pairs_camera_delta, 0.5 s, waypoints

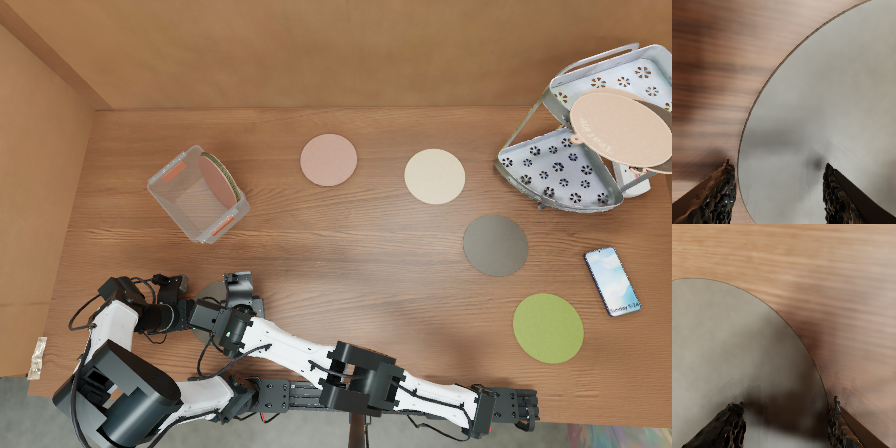R -232 204 922, -22 -3 98, 97 -9 21, 40. L -356 231 925, 26 22 94, 95 -22 -22, 42. Camera 945, -6 -27 -96

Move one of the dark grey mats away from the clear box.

R: position x=-20 y=+5 z=-25 rotation rx=-1.8 ry=-4.2 rz=-0.7 grip=+1 | L: position x=+33 y=-13 z=-6 rotation rx=+3.0 ry=+7.2 rz=-1.9 grip=+1
